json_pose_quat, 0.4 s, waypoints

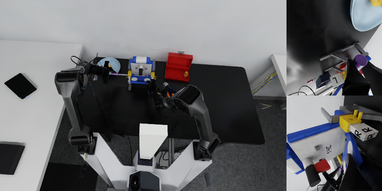R 386 -7 138, 88 34 -35, -37 1 -93, 14. L 463 227 108, 37 -55 -75, 89 -2 46, 20. Camera -150 14 988, 46 1 -89, 5 -100 2
{"right": {"position": [0.386, -0.007, 0.138], "rotation": [0.493, -0.641, 0.513, -0.288], "gripper": 0.014}, "left": {"position": [0.463, 0.227, 0.108], "rotation": [0.351, 0.715, 0.604, -0.037], "gripper": 0.020}}

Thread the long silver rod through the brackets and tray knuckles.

{"right": {"position": [0.386, -0.007, 0.139], "rotation": [0.493, -0.641, 0.514, -0.288], "gripper": 0.000}, "left": {"position": [0.462, 0.195, 0.109], "rotation": [0.352, 0.716, 0.602, -0.034], "gripper": 0.009}}
